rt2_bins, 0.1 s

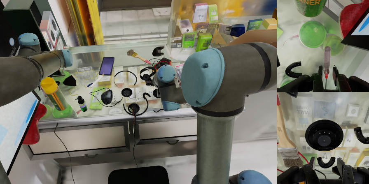R 603 -105 16, 52 0 -85, 0 100 0, 52. L 621 539 46, -3 23 -97, -53 82 21, 25. Camera -57 61 831, 60 -6 -80, -9 -100 0

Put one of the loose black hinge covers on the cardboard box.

0 128 128 127 128 128 128 104 128 128 128 128 129 126 182
